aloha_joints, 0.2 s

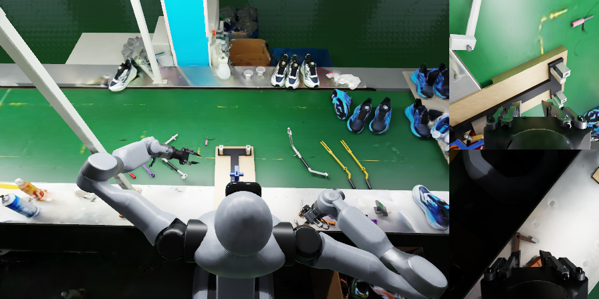R joints -151 18 97 137 -18 9 -70, 204 -335 83, 7 12 -99, 77 63 13, 33. L joints 120 36 -52 -89 132 32 -31, 500 203 147, 20 -71 -67, 90 -13 41, 35. Camera -192 33 1330, 54 2 -84, 3 -100 -1
[2.092, 0.622, -0.906, -1.559, 2.300, 0.563, -0.548, 0.39, -2.633, 0.315, 1.686, 2.386, -0.310, 0.156, -1.216, 0.36]

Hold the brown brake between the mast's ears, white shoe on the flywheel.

[2.212, 0.624, -0.977, -1.506, 2.207, 0.510, -0.507, 0.38, -2.636, 0.231, 1.690, 2.361, -0.276, 0.001, -1.338, 0.35]
